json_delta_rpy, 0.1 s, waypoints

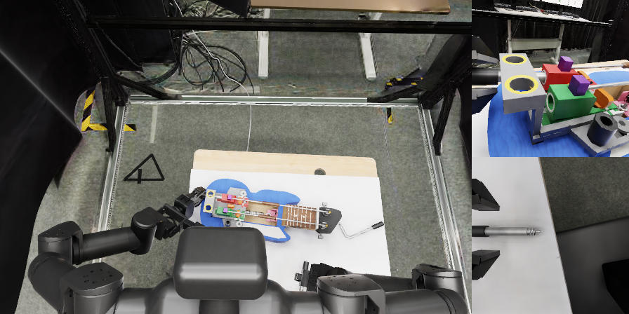R 83 -295 67, 3 -1 -100, 23 97 0, 50. L 380 104 116, 67 -54 -50, -52 13 -84, 31. Camera 59 -16 1364, 36 -1 -93, 3 -100 2

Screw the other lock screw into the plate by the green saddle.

{"right": {"position": {"x": 0.0, "y": -0.3, "z": -6.3}, "rotation": {"roll": -0.1, "pitch": 0.0, "yaw": 0.1}, "grip": 0.39}, "left": {"position": {"x": -0.2, "y": 0.7, "z": -0.9}, "rotation": {"roll": 0.3, "pitch": -0.2, "yaw": 0.4}, "grip": 0.30}}
